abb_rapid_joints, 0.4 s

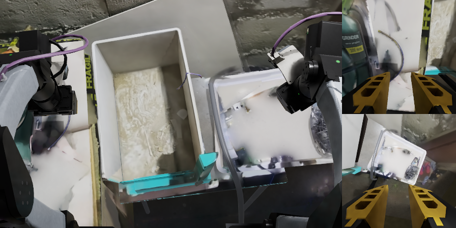R joints -7 85 66 -54 4 -39, 313 -285 131, 28 -12 -95, 48 -85 24, 35. L joints 7 98 65 -54 -2 4, 306 272 65, 6 4 -100, 5 -100 -4, 37. Camera -4 -6 852, 35 1 -94, 0 -100 -1
T_ROB_R: MoveAbsJ [-7.4,84.8,66.3,-54.3,4.3,-39.1], vmax, fine, tool0;
T_ROB_R: g_MoveTo 35.0;
T_ROB_L: MoveAbsJ [6.9,97.7,65.1,-53.7,-1.9,3.9], vmax, fine, tool0;
T_ROB_L: g_MoveTo 36.8;

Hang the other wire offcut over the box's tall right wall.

T_ROB_R: MoveAbsJ [-14.5,80.9,66.0,-56.1,-3.5,-37.9], vmax, fine, tool0;
T_ROB_R: g_MoveTo 35.9;
T_ROB_L: MoveAbsJ [6.9,97.7,65.1,-53.7,-2.0,3.8], vmax, fine, tool0;
